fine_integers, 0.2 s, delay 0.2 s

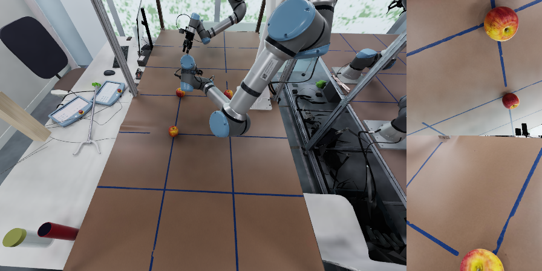R 591 -447 134, 32 49 -81, 47 -83 -31, 88. L 480 12 258, -1 -73 -68, 92 -27 27, 87. Camera 370 1104 1006, 2 -57 -82, -100 -3 0
59143,-44723,13410,-25774,-5608,-6100,8757,48022,1213,25787,20031,13258,-5929,8749

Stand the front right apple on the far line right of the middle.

done
